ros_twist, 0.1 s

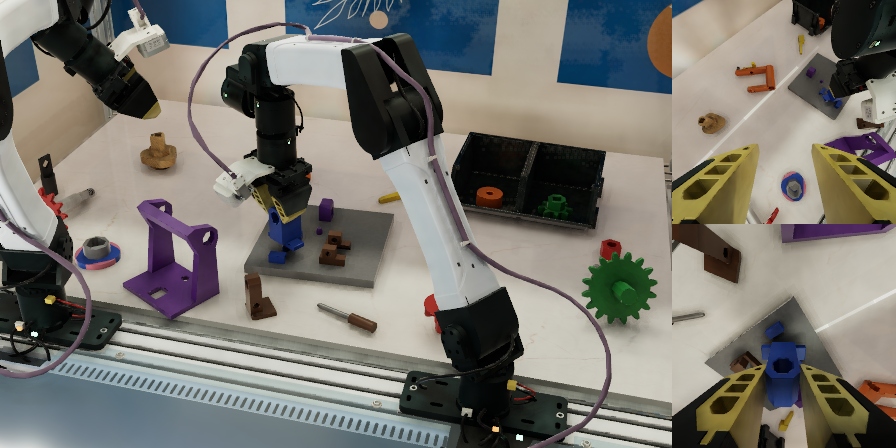R 246 43 89, -1 -1 -100, 52 85 -1, 30. L 268 252 232, 45 -50 -74, -74 -67 0, 50. Camera -816 -344 756, 82 23 -52, 27 -96 0

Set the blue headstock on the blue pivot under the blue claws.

right_twist: {linear: {x: 0.000, y: 0.000, z: 0.000}, angular: {x: 0.00, y: 0.00, z: 0.00}}
right_gripper: {position: 0.000}
left_twist: {linear: {x: 0.000, y: 0.000, z: 0.000}, angular: {x: 0.00, y: 0.00, z: 0.00}}
left_gripper: {position: 0.050}
